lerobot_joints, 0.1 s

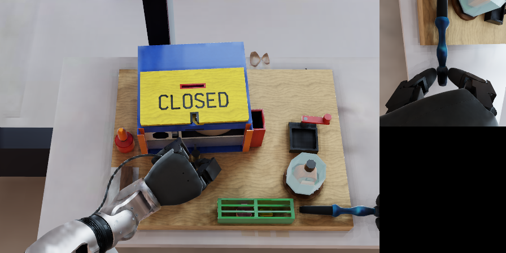R joints 0 -65 37 15 -6 1 -44, 272 -311 47, 47 19 -86, 87 2 49, 18, tips -11 64 126, -11 90 123, -47 34 57. L joints -43 31 -80 30 63 19 50, 351 18 47, 57 -29 -77, 7 -91 40, 0, tips 20 74 116, 24 80 120, 51 33 44. Camera 3 2 892, 45 3 -89, 4 -100 -1
{"right_j1.pos": 0.2, "right_j2.pos": -65.2, "right_j3.pos": 36.6, "right_j4.pos": 15.2, "right_j5.pos": -5.7, "right_j6.pos": 0.9, "right_j7.pos": -43.9, "right_grip.pos": 19, "right_thumb_x.pos": -10.9, "right_thumb_y.pos": 63.7, "right_thumb_z.pos": 125.6, "right_index_x.pos": -11.0, "right_index_y.pos": 90.0, "right_index_z.pos": 123.1, "right_middle_x.pos": -47.3, "right_middle_y.pos": 34.2, "right_middle_z.pos": 56.8, "left_j1.pos": -43.5, "left_j2.pos": 31.0, "left_j3.pos": -80.1, "left_j4.pos": 30.2, "left_j5.pos": 63.3, "left_j6.pos": 19.5, "left_j7.pos": 49.5, "left_grip.pos": 0, "left_thumb_x.pos": 20.2, "left_thumb_y.pos": 74.4, "left_thumb_z.pos": 115.8, "left_index_x.pos": 24.2, "left_index_y.pos": 80.0, "left_index_z.pos": 120.2, "left_middle_x.pos": 51.1, "left_middle_y.pos": 33.1, "left_middle_z.pos": 44.4}

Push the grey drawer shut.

{"right_j1.pos": 0.2, "right_j2.pos": -65.2, "right_j3.pos": 36.6, "right_j4.pos": 15.2, "right_j5.pos": -5.7, "right_j6.pos": 0.9, "right_j7.pos": -43.9, "right_grip.pos": 0, "right_thumb_x.pos": -10.9, "right_thumb_y.pos": 63.9, "right_thumb_z.pos": 125.5, "right_index_x.pos": -11.1, "right_index_y.pos": 90.3, "right_index_z.pos": 123.2, "right_middle_x.pos": -47.3, "right_middle_y.pos": 34.2, "right_middle_z.pos": 56.8, "left_j1.pos": -43.7, "left_j2.pos": 30.9, "left_j3.pos": -79.8, "left_j4.pos": 30.5, "left_j5.pos": 63.1, "left_j6.pos": 19.7, "left_j7.pos": 49.5, "left_grip.pos": 0, "left_thumb_x.pos": 20.2, "left_thumb_y.pos": 74.4, "left_thumb_z.pos": 115.8, "left_index_x.pos": 24.2, "left_index_y.pos": 80.0, "left_index_z.pos": 120.2, "left_middle_x.pos": 51.0, "left_middle_y.pos": 33.2, "left_middle_z.pos": 44.3}
